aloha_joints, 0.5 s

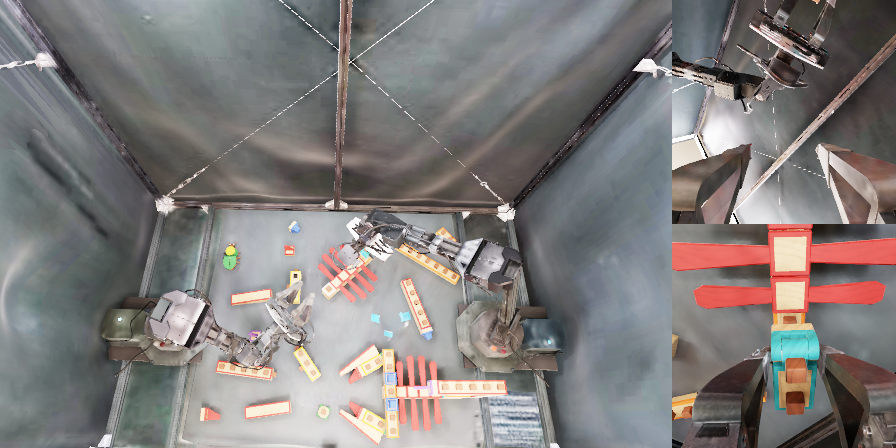R joints -33 21 0 2 68 -77, 238 -95 87, -1 0 -100, 73 69 -1, 30. L joints -18 24 48 116 100 -12, 77 82 195, 74 -60 31, 67 57 -48, 54. Camera -220 17 1235, 43 -1 -90, 2 -100 2
[-0.307, 0.410, 0.834, 2.017, 1.748, -0.210, 0.79, -0.572, 0.363, 0.003, 0.026, 1.187, -1.348, 0.44]

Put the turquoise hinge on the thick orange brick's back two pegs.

[-0.307, 0.410, 0.834, 2.017, 1.748, -0.210, 0.81, -0.573, 0.376, 0.027, 0.021, 1.152, -1.347, 0.00]
